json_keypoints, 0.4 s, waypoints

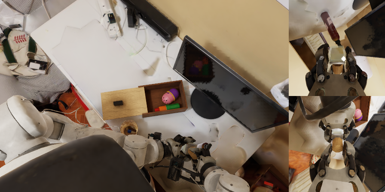R 356 -97 204, 15 46 -87, 67 61 44, 35. L 372 -74 146, 75 -45 -49, 66 61 44, 47. Camera 200 -2 1041, 17 22 -96, 79 -61 0
{"right": {"points": [338.5, -153.2, 308.5, 337.9, -114.1, 191.7, 374.6, -80.7, 215.7]}, "left": {"points": [282.5, -20.1, 204.7, 394.2, -53.1, 160.5, 349.8, -94.5, 130.8]}}

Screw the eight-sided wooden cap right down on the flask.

{"right": {"points": [338.9, -152.4, 307.0, 347.4, -101.3, 198.3, 364.4, -93.3, 205.2]}, "left": {"points": [282.4, -19.6, 204.3, 380.1, -66.3, 151.1, 363.9, -81.3, 140.3]}}
